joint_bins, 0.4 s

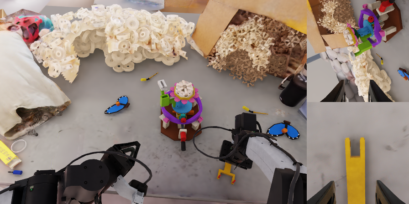R joints -3 85 43 -34 2 11, 280 -250 30, 25 -6 -97, -25 -97 -1, 44. L joints -70 28 36 -34 -38 91, 169 72 249, 82 -45 -35, -14 43 -89, 28. Camera -66 -12 752, 62 8 -78, 13 -99 0

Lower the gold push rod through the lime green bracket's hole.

128 134 126 136 128 128 117 126 128 129 128 125 126 70
